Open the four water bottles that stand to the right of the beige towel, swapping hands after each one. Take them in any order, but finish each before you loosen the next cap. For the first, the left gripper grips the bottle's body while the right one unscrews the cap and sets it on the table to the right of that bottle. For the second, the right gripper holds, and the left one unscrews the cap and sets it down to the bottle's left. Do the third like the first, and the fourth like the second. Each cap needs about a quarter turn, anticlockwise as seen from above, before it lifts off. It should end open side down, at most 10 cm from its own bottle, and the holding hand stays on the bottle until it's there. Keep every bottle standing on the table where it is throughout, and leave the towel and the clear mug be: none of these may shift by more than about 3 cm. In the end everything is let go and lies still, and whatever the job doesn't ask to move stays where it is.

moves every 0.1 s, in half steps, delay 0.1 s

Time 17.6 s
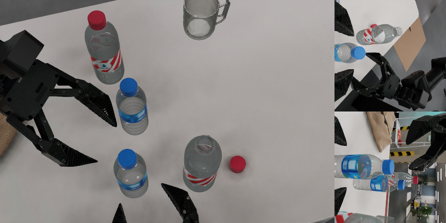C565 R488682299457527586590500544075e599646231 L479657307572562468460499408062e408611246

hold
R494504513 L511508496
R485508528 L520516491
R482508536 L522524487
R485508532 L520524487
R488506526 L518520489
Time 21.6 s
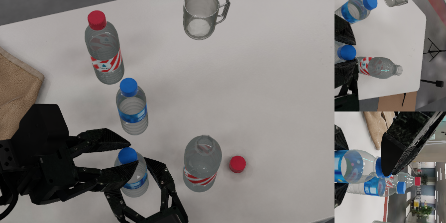C565 R482685311457526587590500544053e592649236 L488663307570561537547499412030e392609218

L496498499500462502490e506524477
L496496499500462502490e509528481
L498494500500462500490
L498492502500462500490
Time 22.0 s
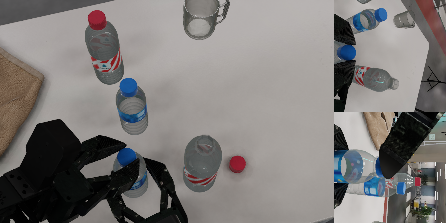C565 R482685311457526587590500544053e592649236 L487663307556562555571499429030e393613214

L498492502500462500490
L498486502500462500490
L498480502500462500490
L500468502502472498490
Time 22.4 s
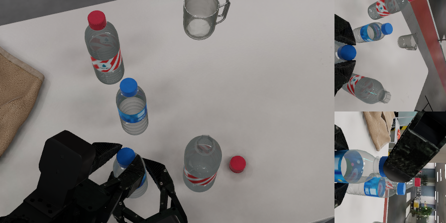C565 R482685310457526586589500545053e592649236 L486662308538562569588499453030e396619214

L502458502502484498490
L504470501500494498490
L506482503
L502492502
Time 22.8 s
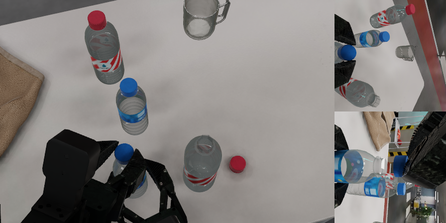C565 R482685310457526586589500545053e592649236 L486657308530562572593498463030e398622216

L502494502
L502494502
L502494502
L502496500
L502496500
hold
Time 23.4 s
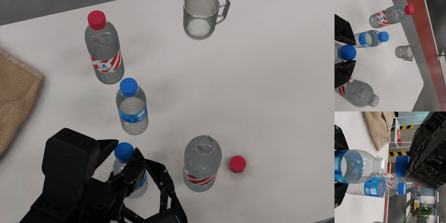C565 R482685310457526586590500545053e592649236 L486656308530562573593498463030e398621216

hold
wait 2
L489498490
L478496482
L467500477
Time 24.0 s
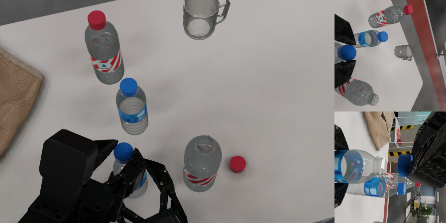C565 R482685310457526586590500545053e592649236 L485655307531561573593498462030e397620214

L464502474500502500490
L457512475
L455522477
L457534479
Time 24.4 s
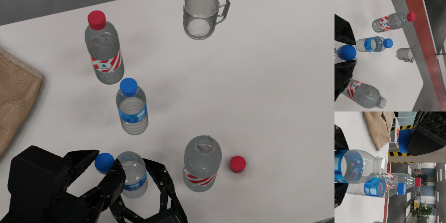C565 R482685310457526586590500545053e592649236 L478656303532561573592498461030e391613205

L458540481498502502490
L458546483
L455552487
L460558486
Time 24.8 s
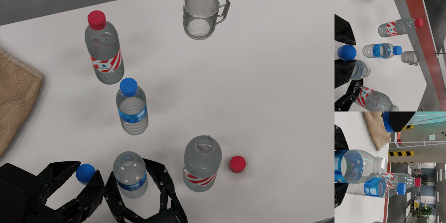C565 R482685310457526586590500544053e592649236 L470662300533560573591499460030e388606197

L462560486
L465562488
L467562489496500501490
L471564489
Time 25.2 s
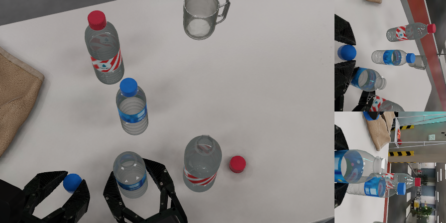C565 R482685310457526586590500544053e592649236 L464672299533560573591499459030e388604193

L473564492498500500490
L483566493
L489568494
L501564496
